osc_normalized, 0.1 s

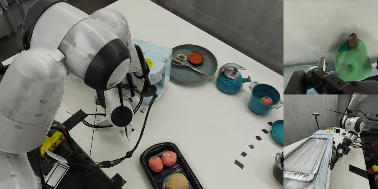R 462 208 31, 37 63 -68, -67 69 28, 88. Camera 29 -393 982, 45 44 -78, 70 -72 0

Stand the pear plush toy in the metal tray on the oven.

[-0.001, 0.002, 0.001, 0.000, 0.000, 0.000, -1.00]
